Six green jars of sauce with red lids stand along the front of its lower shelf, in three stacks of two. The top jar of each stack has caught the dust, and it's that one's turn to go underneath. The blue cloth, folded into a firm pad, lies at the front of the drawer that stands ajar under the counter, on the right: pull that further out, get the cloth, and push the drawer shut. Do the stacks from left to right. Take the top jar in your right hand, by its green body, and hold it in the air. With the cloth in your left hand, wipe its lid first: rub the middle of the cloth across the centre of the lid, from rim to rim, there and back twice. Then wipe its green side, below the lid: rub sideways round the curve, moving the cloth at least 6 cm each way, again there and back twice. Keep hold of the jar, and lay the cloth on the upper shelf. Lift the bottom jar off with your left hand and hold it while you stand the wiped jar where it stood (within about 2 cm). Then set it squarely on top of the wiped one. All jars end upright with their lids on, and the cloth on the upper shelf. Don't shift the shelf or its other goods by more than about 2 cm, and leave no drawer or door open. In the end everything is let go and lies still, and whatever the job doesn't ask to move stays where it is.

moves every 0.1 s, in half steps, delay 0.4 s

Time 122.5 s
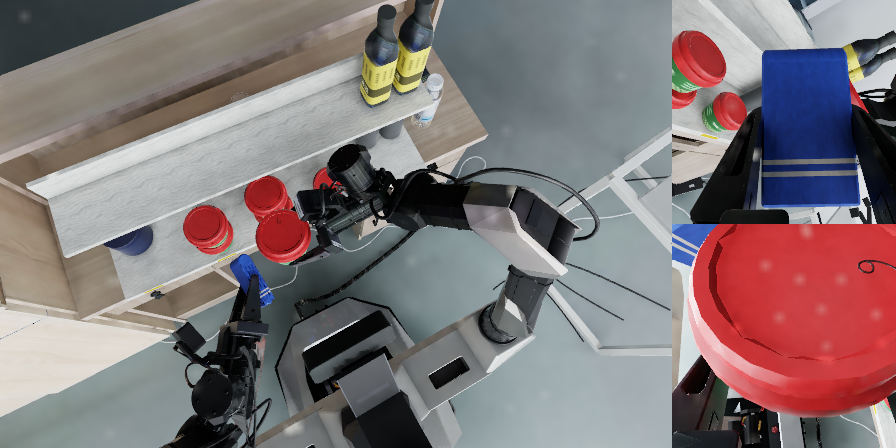C574 R476683294415539464466513593075 L463680277497505600539408506049

R504488500 L537492519506466467490
R503494499 L523504512503478481490
L507508504499490493490
L505502503
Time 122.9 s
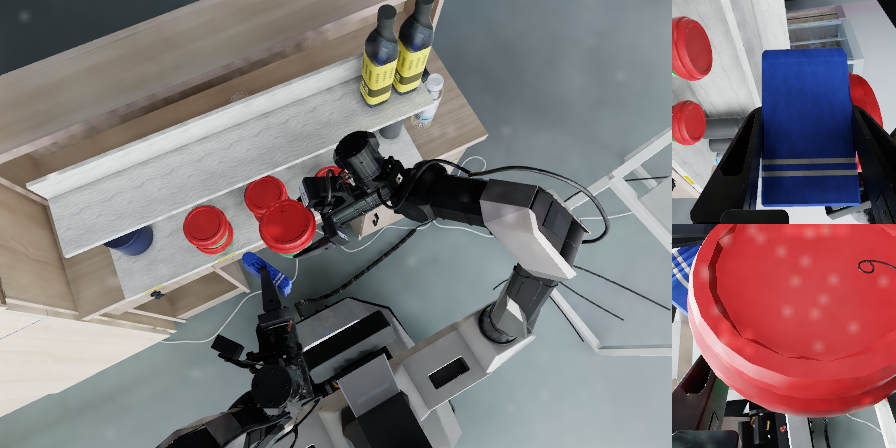C574 R478678295415538464467516593075 L470678280464507593498400506049

hold
hold
hold
L506502510499496502490
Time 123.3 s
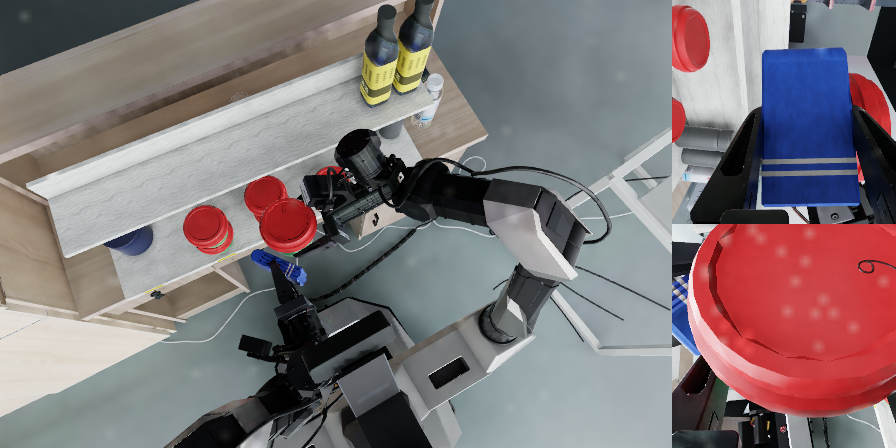C574 R478678295415538464467516593075 L473679282456509589490401505049

L512504520499492502490
L512506524499494502490
L506508523
L491504513500508500490
L478502507500518500490
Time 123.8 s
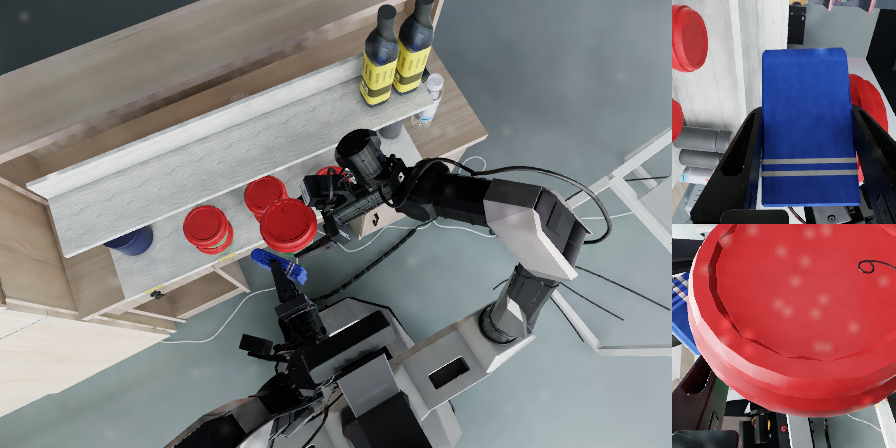C574 R478678295415538463467516593075 L474678283454509588489401504049

R498500495 L469506508498536499490
R498498495 L460506513501548494490
R499498493 L459506519501554494490
R499500493 L462506521501552494490
